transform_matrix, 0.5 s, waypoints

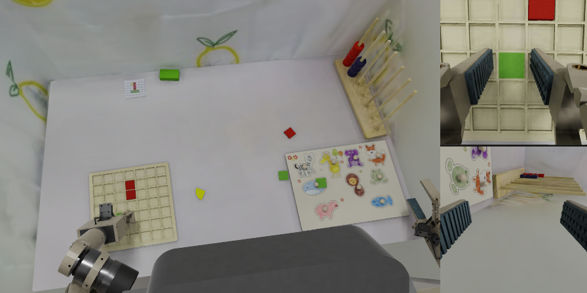R 224 -450 129, 94 0 -35, 35 3 94, 76. L 271 278 22, 34 1 -94, 3 -100 0, 35. Camera 133 30 904, 32 -4 -95, -13 -99 0
right matrix: -0.008 0.353 0.935 0.224 1.000 0.025 -0.001 -0.450 -0.024 0.935 -0.353 0.129; gripper: 0.076
left matrix: 0.940 0.026 0.341 0.271 0.025 -1.000 0.008 0.278 0.341 0.001 -0.940 0.022; gripper: 0.035

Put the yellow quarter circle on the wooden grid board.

left matrix: 0.939 0.031 0.343 0.271 0.030 -1.000 0.007 0.278 0.343 0.003 -0.939 0.047; gripper: 0.045
